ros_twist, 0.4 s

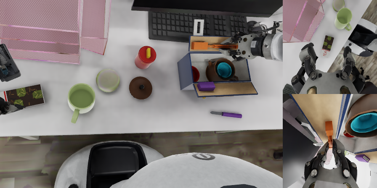R 472 -284 137, 33 44 -84, -93 -1 -37, 11. L 299 351 193, 29 -50 -82, -87 -50 0, 88. Camera 151 189 851, 20 -24 -95, -4 -97 24

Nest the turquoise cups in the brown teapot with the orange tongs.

right_twist: {linear: {x: -0.001, y: 0.009, z: 0.000}, angular: {x: 0.00, y: 0.00, z: 0.00}}
right_gripper: {position: 0.004}
left_twist: {linear: {x: 0.000, y: 0.000, z: 0.000}, angular: {x: 0.00, y: 0.00, z: 0.00}}
left_gripper: {position: 0.088}
